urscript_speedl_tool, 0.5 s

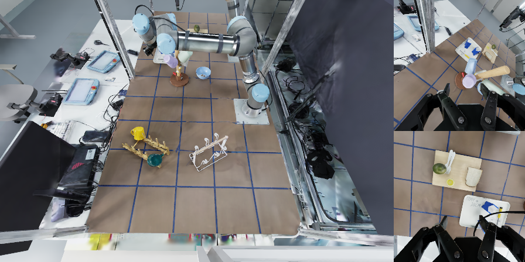R -162 709 1722, 1 100 -1, 15 -1 -99, 83. L -242 627 954, 0 81 59, 77 -38 52, 80. Camera 1015, 2 87 49, 100 -3 0

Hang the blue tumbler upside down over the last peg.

speedl(in_tool([0.000, 0.000, 0.000, 0.00, 0.00, 0.00]), a=5) # right
rq_move(11) # right
speedl(in_tool([-0.028, -0.022, -0.046, 0.04, 0.03, -0.06]), a=5) # left
rq_move(21) # left
